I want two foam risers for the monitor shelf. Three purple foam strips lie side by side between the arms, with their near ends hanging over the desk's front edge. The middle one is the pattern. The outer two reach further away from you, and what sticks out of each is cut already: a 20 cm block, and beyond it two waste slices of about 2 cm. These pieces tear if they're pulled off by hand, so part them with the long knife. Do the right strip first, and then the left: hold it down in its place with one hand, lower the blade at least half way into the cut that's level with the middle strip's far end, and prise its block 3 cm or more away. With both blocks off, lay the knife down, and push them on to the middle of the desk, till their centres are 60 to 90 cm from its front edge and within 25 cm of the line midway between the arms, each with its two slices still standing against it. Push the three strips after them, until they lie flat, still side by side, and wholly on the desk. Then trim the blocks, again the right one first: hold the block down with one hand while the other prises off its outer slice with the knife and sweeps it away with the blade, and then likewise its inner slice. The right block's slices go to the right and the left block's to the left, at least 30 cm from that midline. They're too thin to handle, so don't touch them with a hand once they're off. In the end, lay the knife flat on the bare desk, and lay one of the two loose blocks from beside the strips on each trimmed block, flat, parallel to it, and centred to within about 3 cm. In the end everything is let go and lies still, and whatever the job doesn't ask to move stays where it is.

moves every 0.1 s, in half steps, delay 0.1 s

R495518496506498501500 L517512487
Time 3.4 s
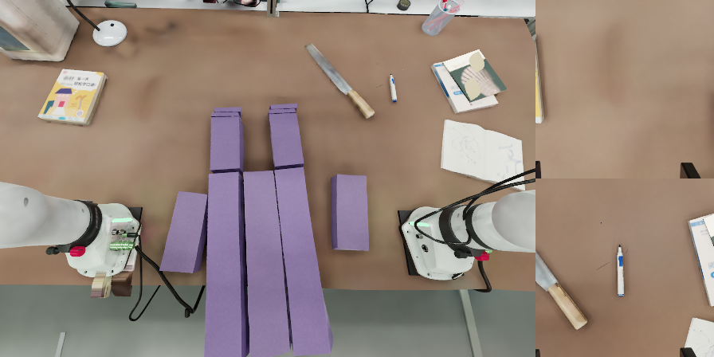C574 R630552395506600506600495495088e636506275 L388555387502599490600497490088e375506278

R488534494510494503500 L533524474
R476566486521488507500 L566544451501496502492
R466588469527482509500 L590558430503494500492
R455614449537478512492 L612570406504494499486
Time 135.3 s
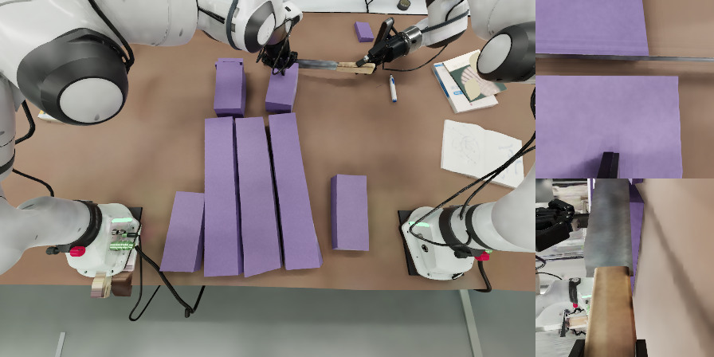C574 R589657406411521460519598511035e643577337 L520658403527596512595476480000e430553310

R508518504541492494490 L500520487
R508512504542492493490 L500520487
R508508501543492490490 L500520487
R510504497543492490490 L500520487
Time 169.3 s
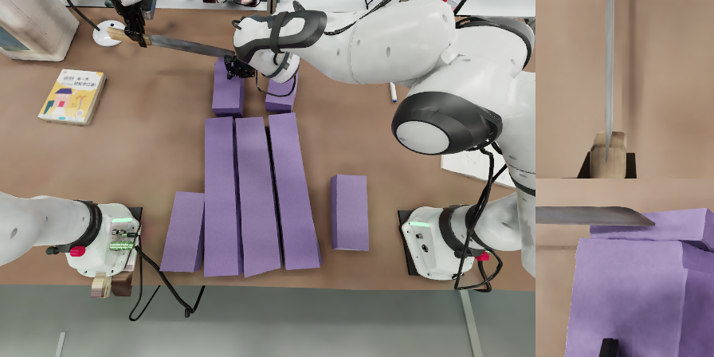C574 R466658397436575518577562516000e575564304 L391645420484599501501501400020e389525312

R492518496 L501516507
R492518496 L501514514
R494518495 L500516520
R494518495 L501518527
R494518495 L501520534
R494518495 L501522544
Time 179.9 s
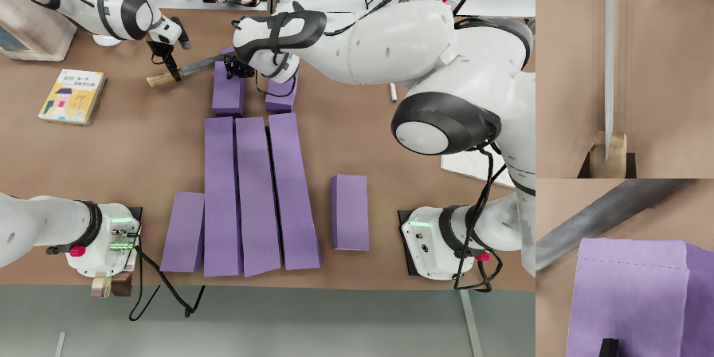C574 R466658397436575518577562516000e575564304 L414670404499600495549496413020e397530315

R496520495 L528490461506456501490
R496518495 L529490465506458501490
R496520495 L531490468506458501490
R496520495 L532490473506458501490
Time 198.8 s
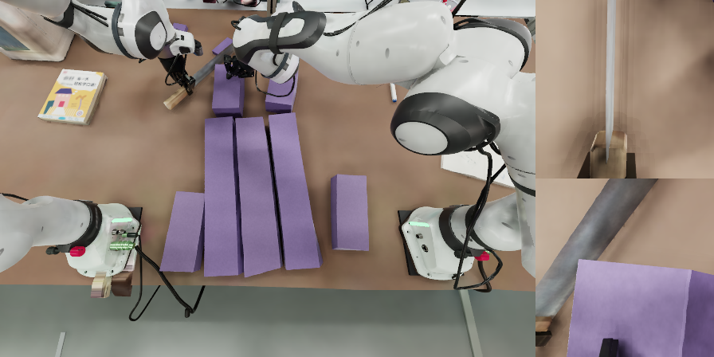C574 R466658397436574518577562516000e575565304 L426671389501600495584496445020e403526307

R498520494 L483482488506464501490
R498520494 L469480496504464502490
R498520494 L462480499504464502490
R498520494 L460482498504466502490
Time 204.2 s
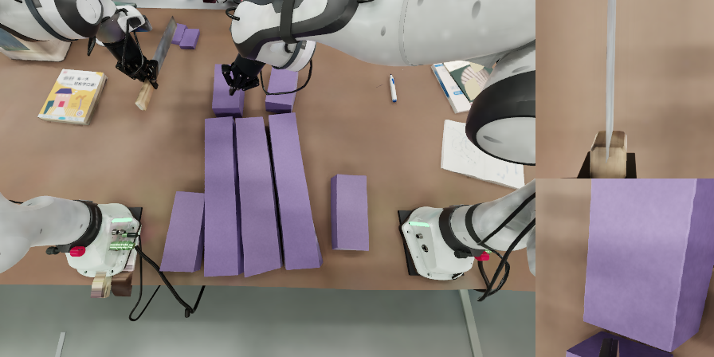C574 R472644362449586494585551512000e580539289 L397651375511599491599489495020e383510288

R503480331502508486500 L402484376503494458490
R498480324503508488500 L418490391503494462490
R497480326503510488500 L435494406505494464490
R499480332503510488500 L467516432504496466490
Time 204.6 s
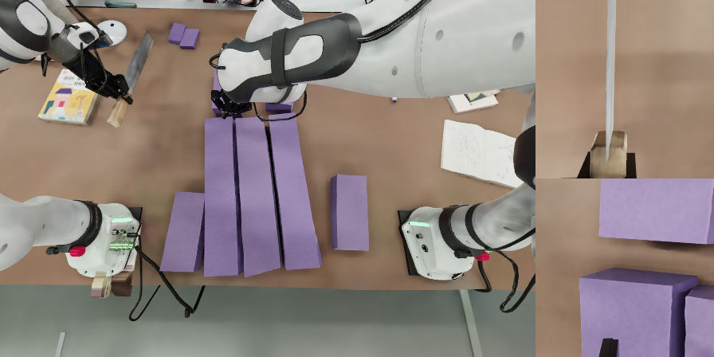C574 R466644337453588496588547509000e579533278 L379652360525596490597475500020e372507281

R499482339503510488500 L490538452506498468490
R497480343503510488500 L508560471505500471490
R497482346503510490500 L511576484503502478490
R494482348503510490500 L504576492502502486490
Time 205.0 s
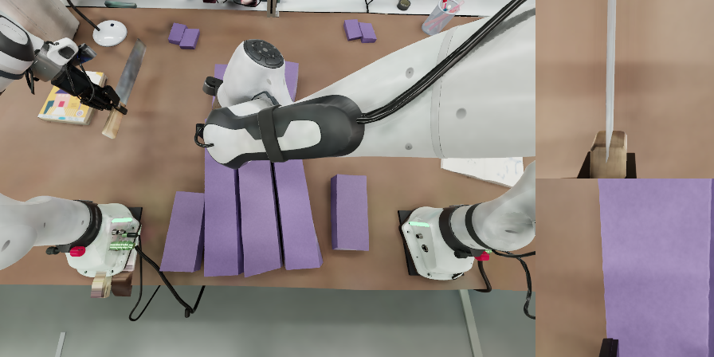C574 R460644312457590500590543505000e578530265 L378658354539592493592461502020e371507282

R494482348503510490500 L499566498499504493490
R492482352504510489500 L501550504501504494490
R490482353504512489500 L506538511504502495490
R485484357504512489500 L507522509504502492490
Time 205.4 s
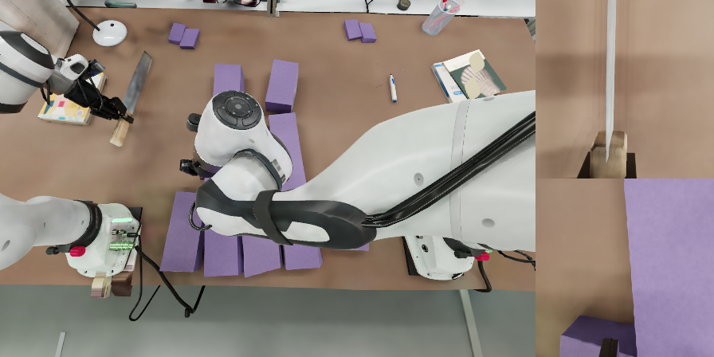C574 R454643286460592502592540502000e578530253 L377667353539592491592461502020e377511292

R482490359504512489500 L506512508504502492490
R476496362506510488500 L504502505504500492490
R466498365506510488500 L505498504504500492490e486500501
R457498366507512489500 L504496502504500492514
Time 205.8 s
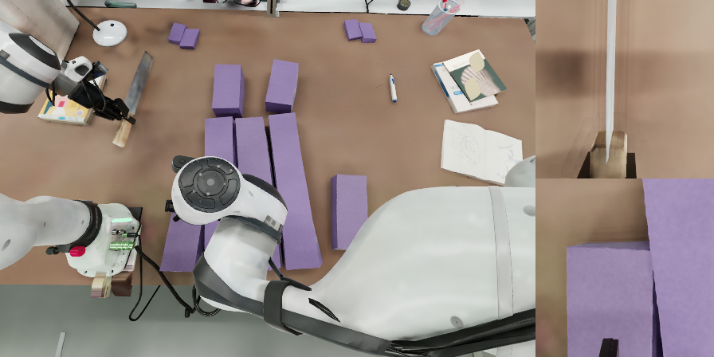C574 R451641264463593504593537498000e579531242 L377669354539592491592461501020e379512294

R453498367507512489500 L504494502504500492514
R451498368509512488500 L501492502505500494531
R450496370509512488500 L503492500505500494524
R452504386510510490500 L503490498505502494533
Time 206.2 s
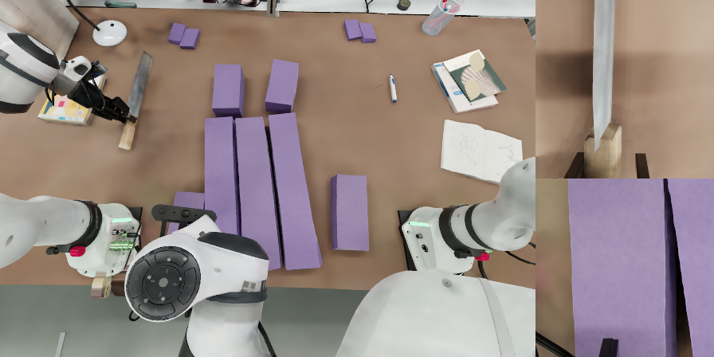C574 R445642237469595506595532493000e577538230 L376669355540591491592460502044e378512295

R453512400511510491500 L503490498504502495524
R458536426511506494500 L503488498504502495534
R463558445509506495500 L502488496504502495524
R470562468509504498500 L502488496502502493517
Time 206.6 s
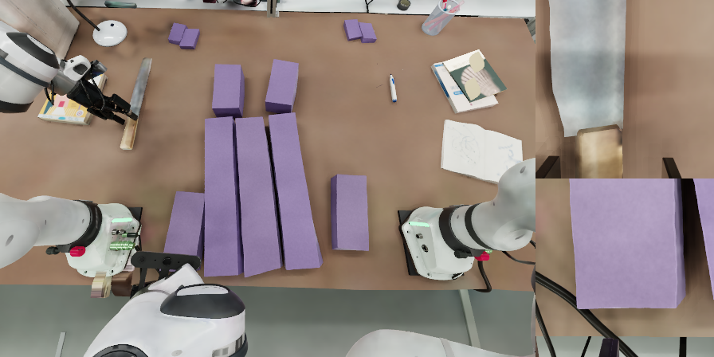C574 R440645221471595508595529491000e573547224 L376668355540591492592460502072e378512295

R476558478507504499500 L502490493502502493508
R483532491 L502490493502502493500
R488506497 L504490492502502493500
R490488503 L504490492502502493500
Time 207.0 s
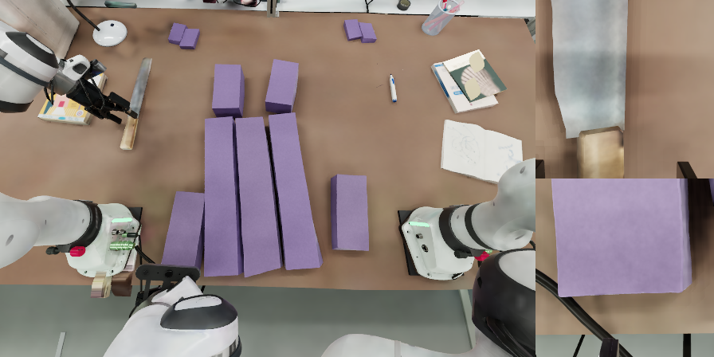C574 R438656216472595511595529491000e570556221 L376668355540591492592460502084e378512295

R492480506 L505490494504504495500
R495482509 L506490495504502495500
R496484511 L508490497
R499486511 L506494495
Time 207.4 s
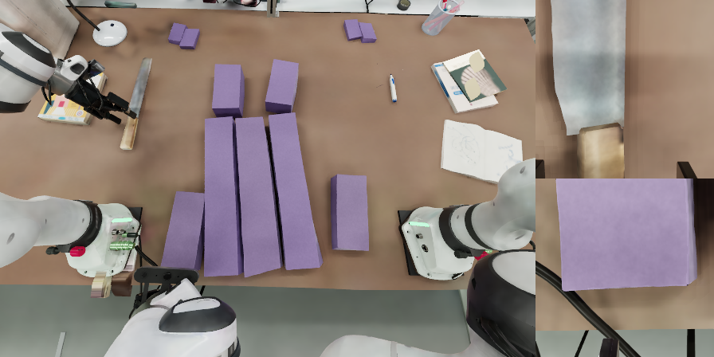C574 R437655216471595511595530491000e570557221 L376668355541591492591458501084e377512294

R500490510 L505498494
R504494505 L504500492
R504498502 L501502494
R504500499
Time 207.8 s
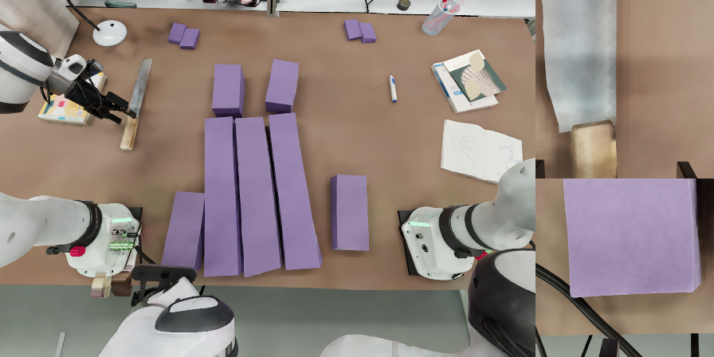C574 R436654217471595512595530490000e570557221 L377667354543590492590457501084e376511293

hold
L497502502
L497502502
L497502502
L497502502
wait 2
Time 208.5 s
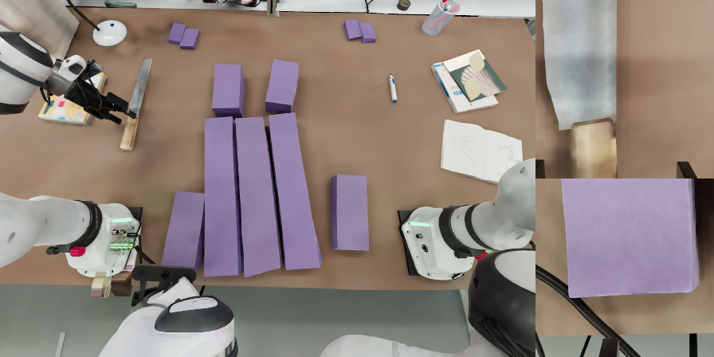C574 R436654217472595512595529490000e570557221 L377667354542590493591457501084e376511293

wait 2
L500482500
L500462500
L505424494
L510390487
L530372474
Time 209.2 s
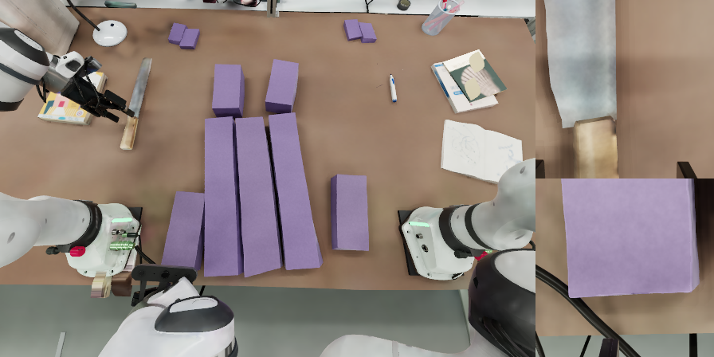C574 R436654217472595512595529490000e570557221 L375662355540591492592460499084e372509286

L548368460501496494500
L564392453499496498500
L573418451495498504500
L598446450491498517500
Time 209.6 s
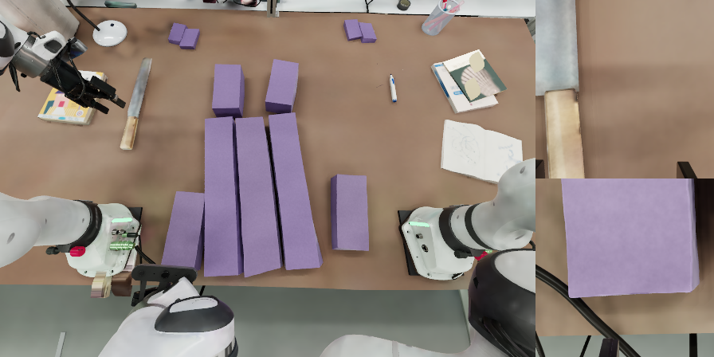C574 R436654217472595512595529490000e570557221 L381646352540591493591459499084e364505269

L615466449485498529500
L638480446481500537500
L652486445480500543500
L654488441480500546500
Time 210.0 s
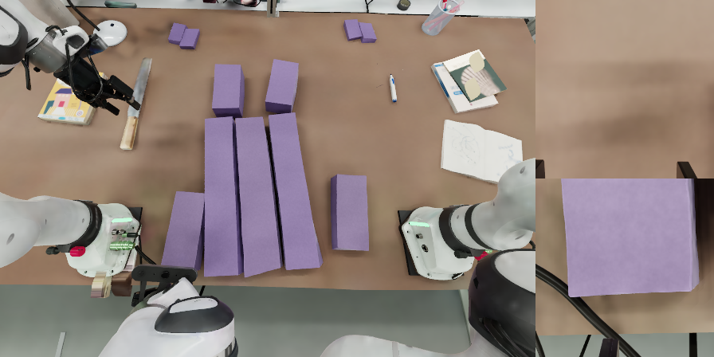C574 R436654217472595512595529490000e570557221 L402640343527595487596473501084e364505258

L649490441480500546500
L621492447480500543500
L596498454481500540500
L575508447478502530487
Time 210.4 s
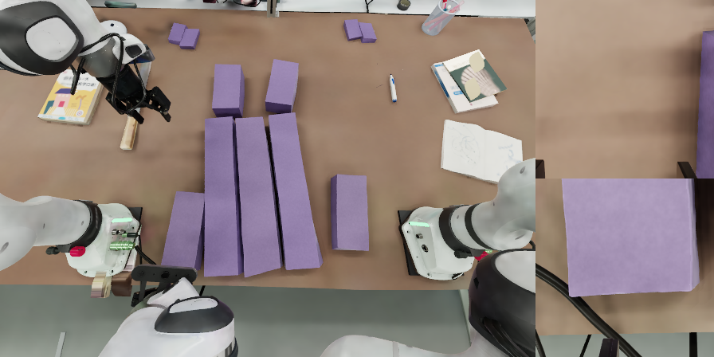C574 R436653217472595512595529490000e570557221 L423637332509598480600491501084e369504259

L567514436476502521487
L558520402471506515470
L559520371467506510481
L553524360468506507470
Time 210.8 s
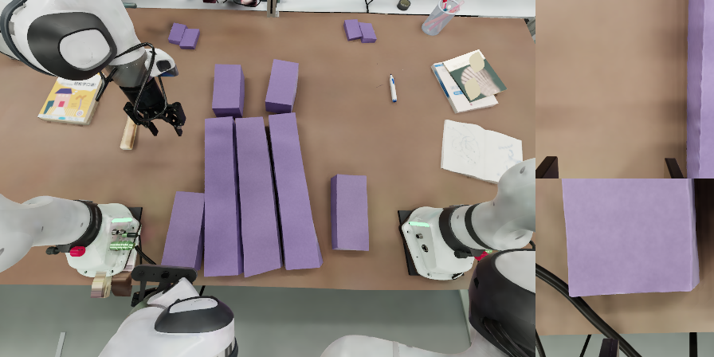C574 R436654217472595512595529490000e570557221 L431639320501595470600498497055e373504262

L545528362469504506485
L531548380478500507487
L520566396485498507500
L514572421489496506500
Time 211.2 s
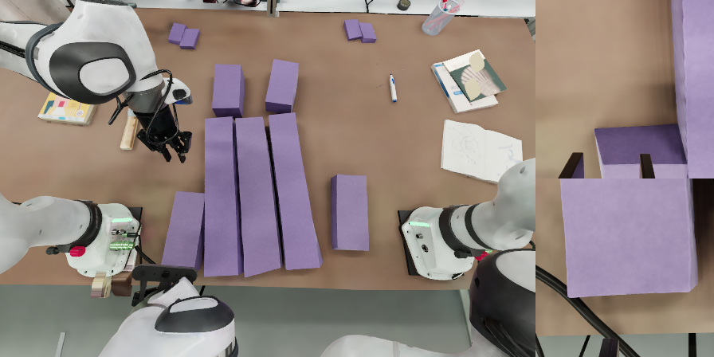C574 R437654217472595512595529490000e570557221 L436643304499592461600498493040e375504262

L512574437494496505500
L511552459494496505500
L512532476495496504500
L515516486494496502500
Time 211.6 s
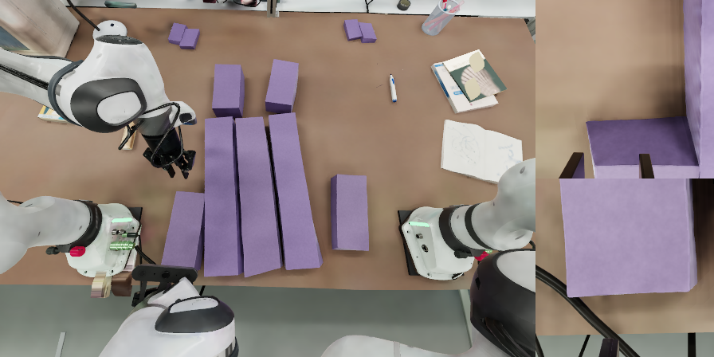C574 R437654217472595512595529490000e570557221 L436652295498592460600500493039e378504264

L515510491496496501500
L515508491496496501500
L514508489496496501500
L511508491
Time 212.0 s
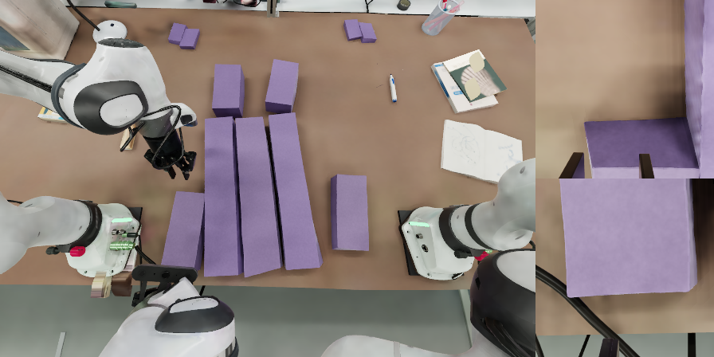C574 R437654217472595512595529490000e570557221 L436652295499591459600499495039e379504264

L509508495
L507504499
L507502502
L505498504
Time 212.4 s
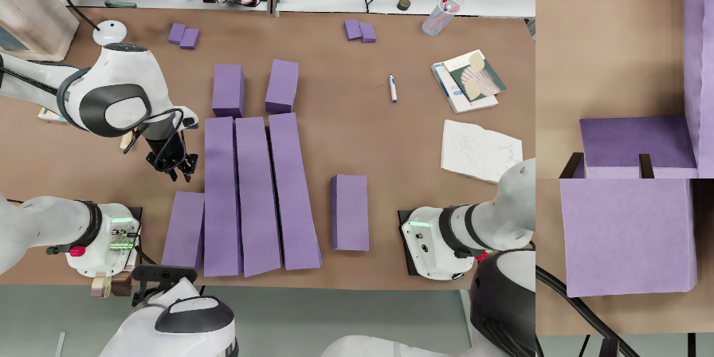C574 R437654217472595512595529490000e570557221 L437653294498591458600500495039e380504266

L502496503
hold
hold
L499498498
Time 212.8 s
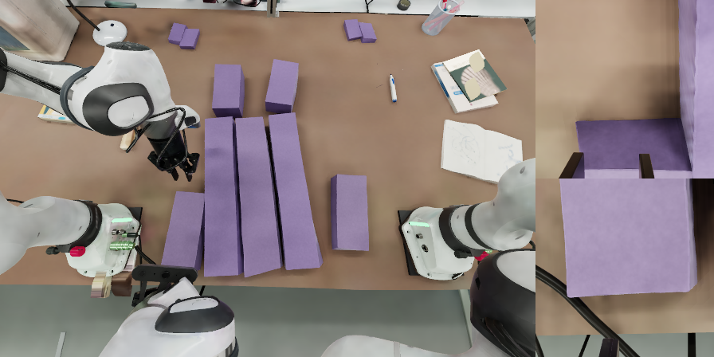C574 R437654217472595512595529490000e570557221 L438653294498591458600500495039e381504266

L498498497
L498498497
L498498497
L498498497
L496498498
L496498498
L497498500
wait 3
R496506505500496500500 L503512498
R496514508 L506526495
R495520514500492500500 L506526495
R492526516500490500500 L505526496
R491534515500492500500 L503534498
R490542513500494500500 L504542499
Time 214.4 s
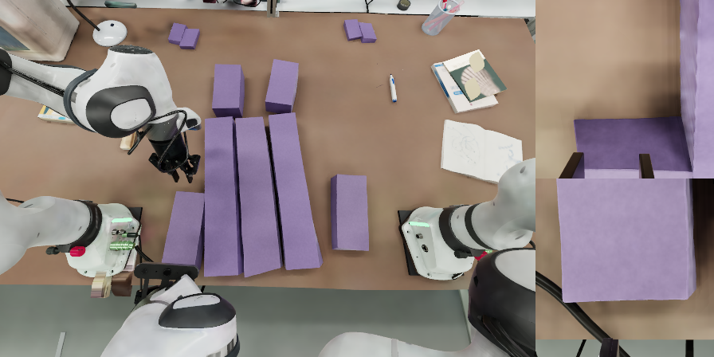C574 R437656218472595511595529492000e569557222 L438655293498590457600500496039e383505268

R489554511 L503558498
R487566510 L501570494
R486568508 L499574493
R485566509 L499572493
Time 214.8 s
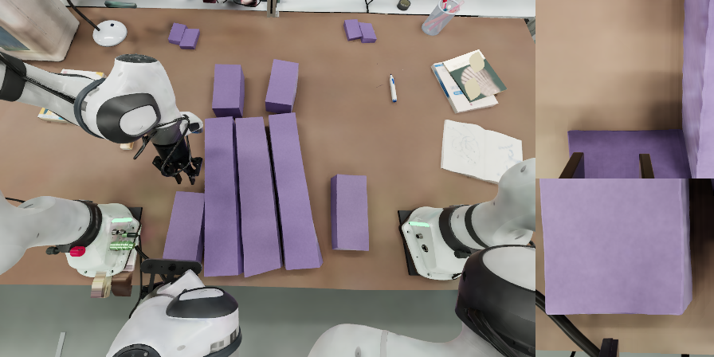C574 R438661219473596511596528493000e569559222 L438660293498591458600501497039e386506270

R485548517 L500554487
R483530523 L501536482
R484518528 L503520475
R485510529 L504512472502506496500
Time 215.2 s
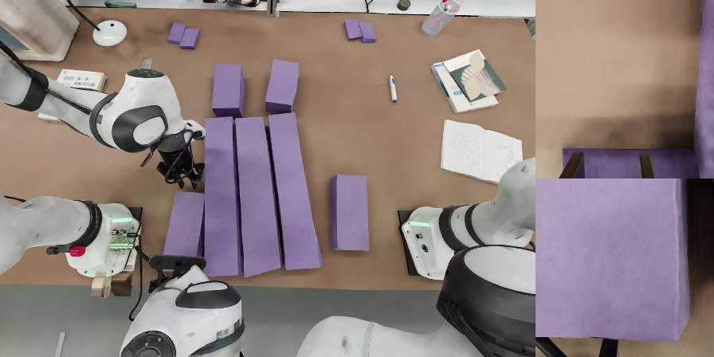C574 R438667222473595513596528493000e567562222 L438666290497590457600502498039e391507274

R488510530 L500510470502506496500
R490512530 L497510470503504498500
R492510526 L494508472
R492510526 L494508472
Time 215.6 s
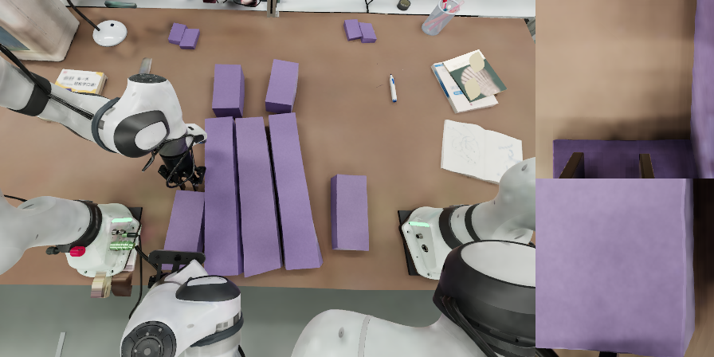C574 R437667224472595513596529494000e567562223 L439666289498590457600501497039e392507274

R490496526 L489492473
R487480525 L485476474
R482466526 L479460473
R480452526 L476448473
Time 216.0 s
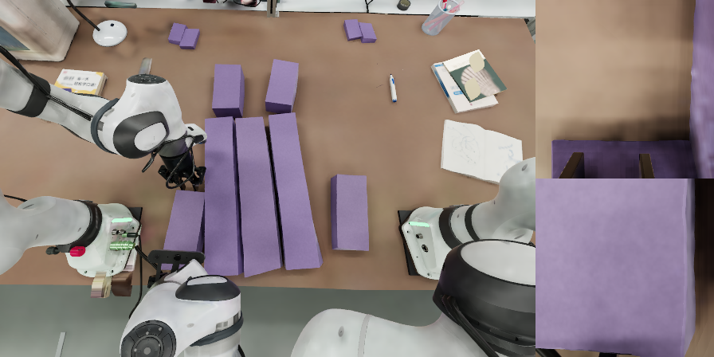C574 R437665224471595512595530494000e567561223 L439666288498591458600501497039e390507273

R482462526 L476454476
R488476530 L474466477
R489490531 L473482481
R490500533 L474492482
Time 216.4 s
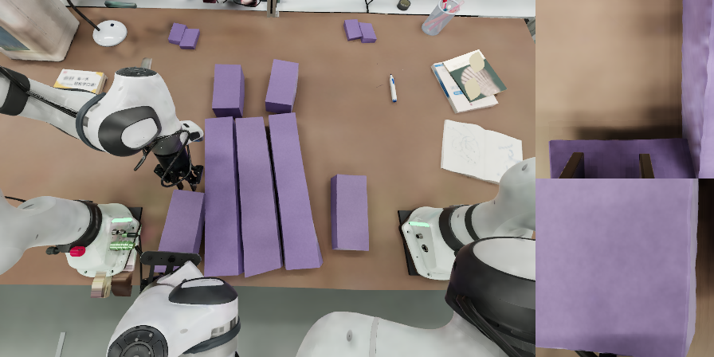C574 R436660223471595511595530494000e568559224 L439660287500591458600498497039e386505269

R490502533 L474496482499504506500
R490502533 L474498482499504506500
R490502533 L474498482499504506500
R490502533 L474498482499504506500
R488484537 L473478488499504506500
R487464543 L471458492499504506500
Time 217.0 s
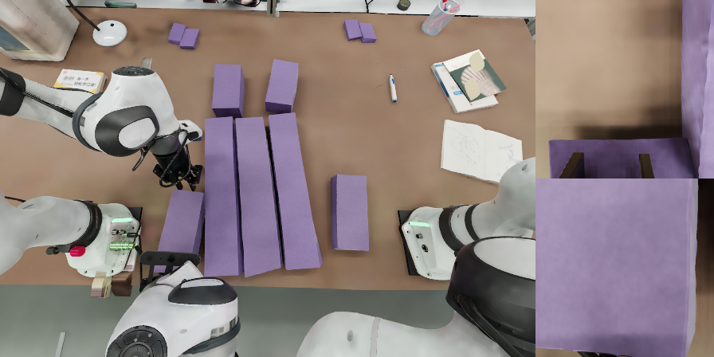C574 R436660223471595511595530494000e568558224 L439660287500591458600498497039e383505267

R485428552 L470424503
R484398561 L470394510
R488390580 L475386530504502502500
R495396592 L480390543506502501500
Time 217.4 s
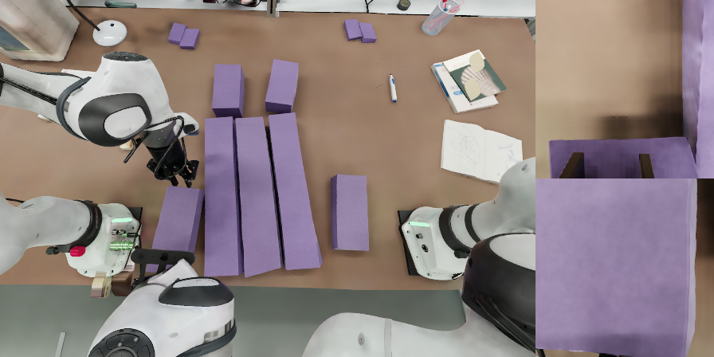C574 R434649226470595510595530493000e569554226 L438649290499591458600499496039e377504262

R507428621504498499500 L489422571508500501500
R519458642506498501500 L498450592508500504500
R535486663507498499500 L509480612508500507500
R541498673507498502500 L515498625506500508500
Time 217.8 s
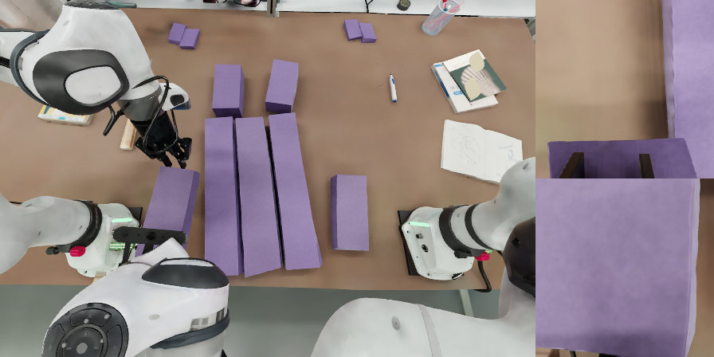C574 R435639237470595510595531494000e571548230 L438638301502593464600496497039e371504257

R544500678507500502500 L522512630505502509500
R544498681505500504500 L527522633503502510500
R544494681 L528528635502504509500
R542492682504500505500 L531530635502504509500
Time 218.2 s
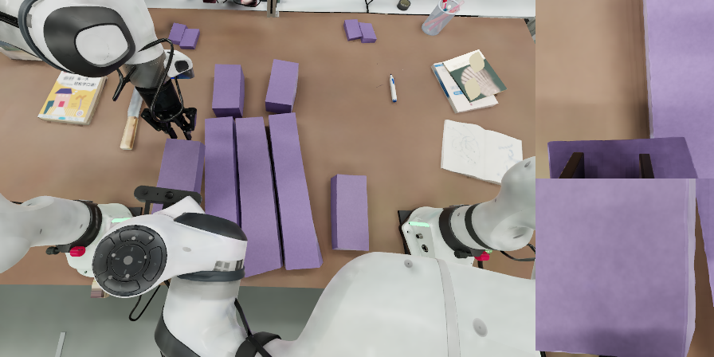C574 R441641260470594514595531496000e573541236 L443635324503595470600497500039e378505267

R540490682502500506500 L531530635503506508500
R538488680503500508500 L531530635505506506500
R537488679503500508500 L530528634505506506500
R534488678503502508500 L530528634505506506500
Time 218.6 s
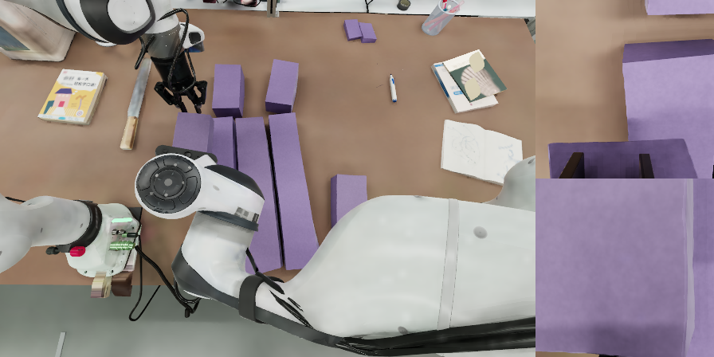C574 R447641282469594515595532498000e574537243 L448636346503597476600497502039e387508279

R534488678503502510500 L532528632505506506500
R532488678503502510500 L532528632502508506500
R532486678503500510500 L530528631502508506500
R532484678503500510500 L530528631502508506500
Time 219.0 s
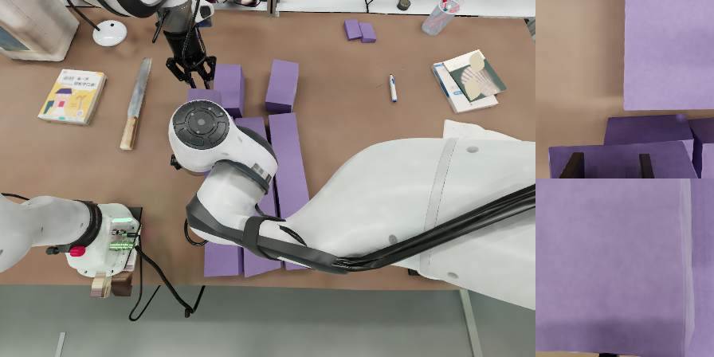C574 R454642304468593517594533499000e574535251 L453636368504598482600497503039e394513291

R529484678503500510500 L530530631503506508500e547570600
R529484678504502512500 L530530631503506508500e544578600
R529484678504502512500 L532530630501506507500
R527484676504502512500 L535530630501504507500
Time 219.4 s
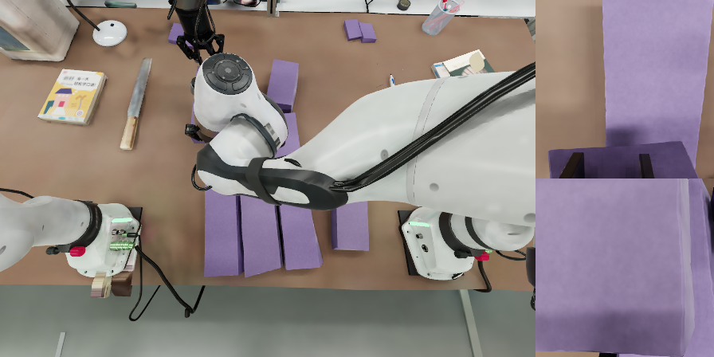C574 R460642325466592518594534500000e574534260 L457636390503599488600497503039e401521302

R526484677504502512500 L536530629501504507500
R522482675504502512500 L538532630502504506500
R512486660505502514500 L533538614502504506500
R505494643504502512500 L527544598499504506500
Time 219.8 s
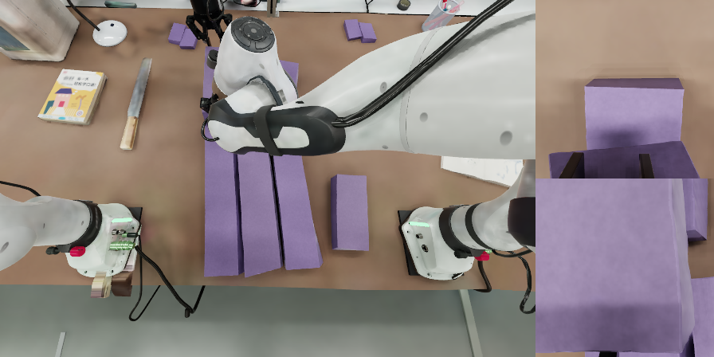C574 R467642345465592519593536500000e575535268 L462636410503600492600497503039e406533313

R492514607504502512500 L517560561498504507500
R481532580505502509500 L507572532495504506500
R472532559505502509500 L501564512495504506500
R470524549506502508500 L496548501495504506500
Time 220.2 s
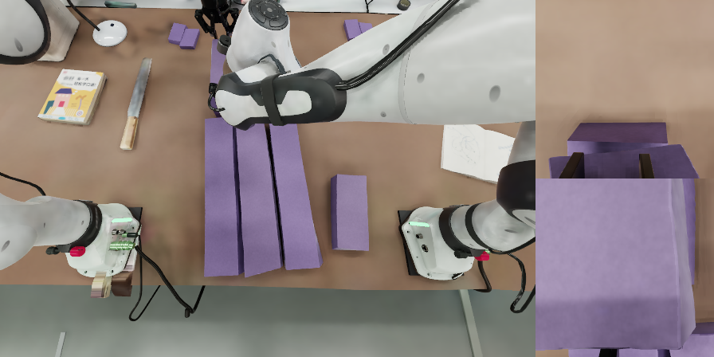C574 R470643353464591518593537500000e576535273 L465641417503600493600498503039e409542319

R468512547506502508500 L493530498496504505500
R471504548505502509500 L493520498496504505500
R474500548503502508500 L493516498496504505500
R476500547503502508500 L492518496495504504500
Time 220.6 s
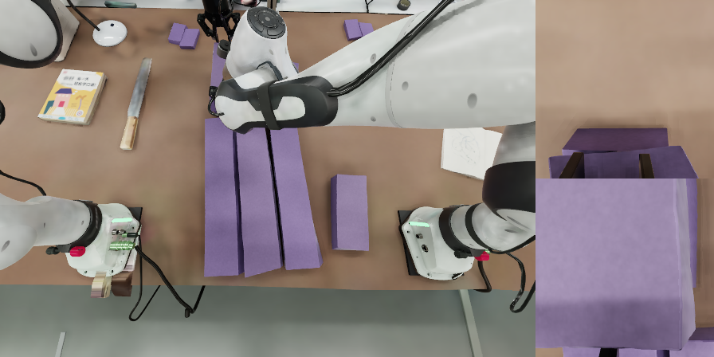C574 R468645353463591519593538500000e574538274 L465643418502600493600499503039e409544320

R479500544503502508500 L495520494497504502500
R479496539505502506500 L497518490
R480490533504502505500 L502516486496502501500
R482484532505502506500 L503514485494504499500
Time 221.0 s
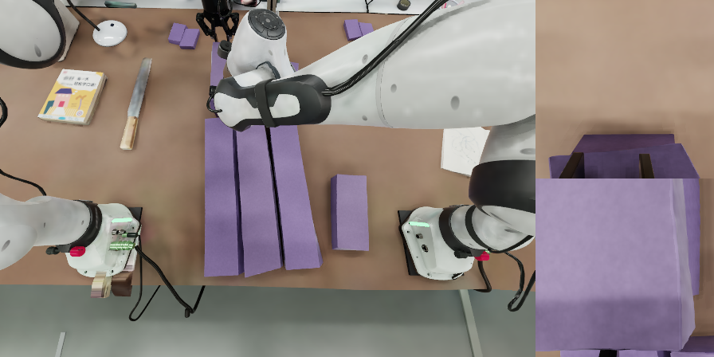C574 R468648355463591518592538500000e573539275 L463644419500600494600500503039e410545321

R482482532505502506500 L505514484494504499500
R483482531505502506500 L505514484494504499500
R483482531505502506500 L505514484494504499500
R482486532505502506500 L512522486494502499500
R482490532505502506500 L517532487494502499500
R480494533505502506500 L521540488494502499500
R480496533505502506500 L524546489
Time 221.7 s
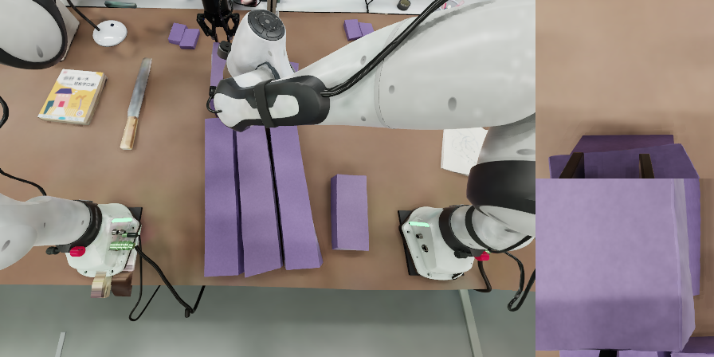C574 R468648355463591518593538500000e573540275 L464645419500600493600500502039e410546321

R481500535505502506500 L520546490
R480504536505502506500 L516544488
R480500536505500506500 L511534489
R480494536505500506500 L511524489
